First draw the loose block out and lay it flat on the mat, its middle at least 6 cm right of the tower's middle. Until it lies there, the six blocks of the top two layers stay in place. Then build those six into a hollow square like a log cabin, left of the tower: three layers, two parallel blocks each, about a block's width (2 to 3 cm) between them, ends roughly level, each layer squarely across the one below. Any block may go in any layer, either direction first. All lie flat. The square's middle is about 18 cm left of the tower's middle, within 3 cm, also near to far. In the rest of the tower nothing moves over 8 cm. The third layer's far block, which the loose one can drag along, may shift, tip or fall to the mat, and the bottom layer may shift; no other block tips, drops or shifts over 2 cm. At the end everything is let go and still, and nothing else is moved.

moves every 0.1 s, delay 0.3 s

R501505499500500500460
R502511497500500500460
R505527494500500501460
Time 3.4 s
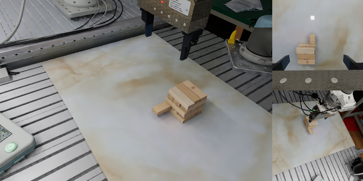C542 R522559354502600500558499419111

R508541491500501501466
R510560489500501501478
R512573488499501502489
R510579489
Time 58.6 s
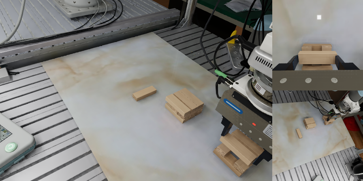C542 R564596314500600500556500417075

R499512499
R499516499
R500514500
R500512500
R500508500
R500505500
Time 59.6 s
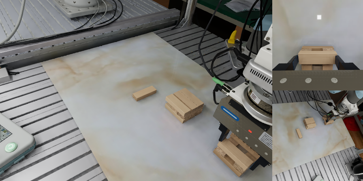C542 R564601313500600500557500418076

hold
hold
R500496500
R500493500
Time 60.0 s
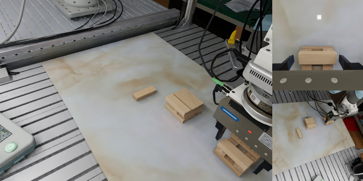C542 R564601313500600500557500418093

R500485500
R499477500
R501461501
R504448503
R512435509
R520427514
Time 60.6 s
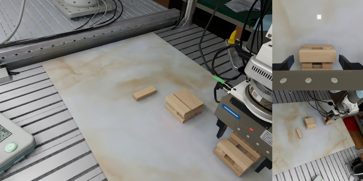C542 R564598313501600500557500418093

R523435516
R524445517
R519461513
R514474510
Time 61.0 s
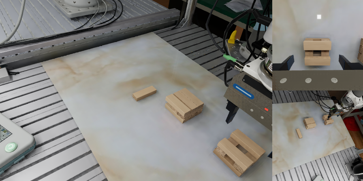C542 R567583316501600500557500418093

R509484506
R505490503
R503494501
R501496500
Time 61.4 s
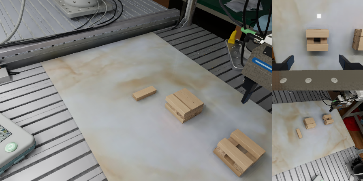C542 R572574319501600500557500418093

R501497500
R500498500
hold
hold
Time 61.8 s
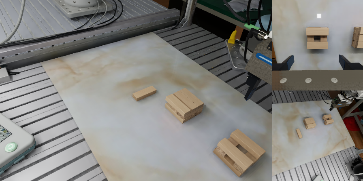C542 R572573319501600500557500418093

hold
hold
hold
hold
hold
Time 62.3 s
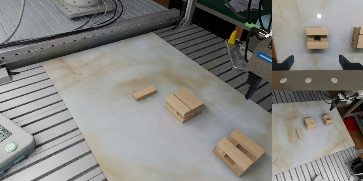C542 R572573319500600500557500418093

hold
hold
hold
hold
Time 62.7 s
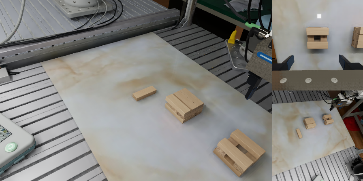C542 R572573319500600500557500418093

hold
hold
hold
hold
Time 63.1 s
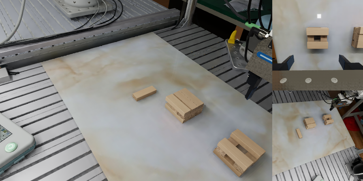C542 R572573319500600500557500418093

done
